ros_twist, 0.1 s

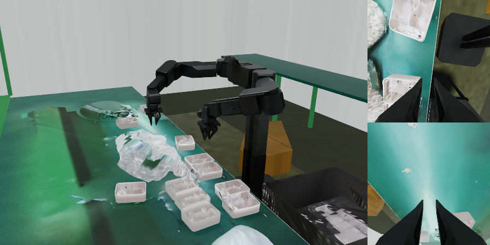R 516 -141 73, -1 -14 -99, 100 -6 0, 26. L 338 239 105, 2 -23 -97, -99 -13 1, 25. Camera 998 1680 765, -33 -88 -34, -94 35 0

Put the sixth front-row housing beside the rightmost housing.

right_twist: {linear: {x: -0.035, y: 0.115, z: 0.014}, angular: {x: -0.14, y: -0.06, z: -0.08}}
right_gripper: {position: 0.026}
left_twist: {linear: {x: -0.042, y: 0.107, z: 0.014}, angular: {x: -0.16, y: -0.03, z: -0.68}}
left_gripper: {position: 0.026}
